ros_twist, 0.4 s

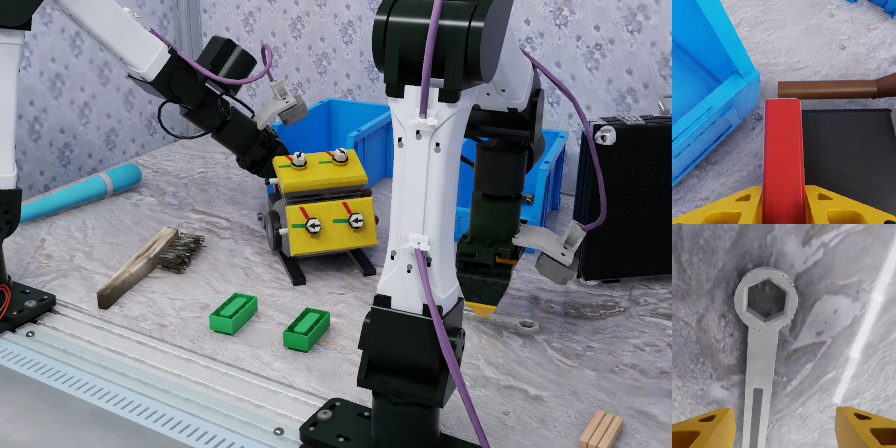R 274 -272 37, -2 1 -100, -98 -20 2, 45. L 417 111 86, 56 -51 -65, -68 -74 0, 16. Camera -575 -594 513, 78 49 -39, 53 -85 -1

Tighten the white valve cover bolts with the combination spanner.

right_twist: {linear: {x: -0.002, y: 0.022, z: 0.006}, angular: {x: 0.01, y: 0.03, z: 1.67}}
right_gripper: {position: 0.046}
left_twist: {linear: {x: 0.000, y: 0.000, z: 0.000}, angular: {x: 0.00, y: 0.00, z: 0.00}}
left_gripper: {position: 0.000}
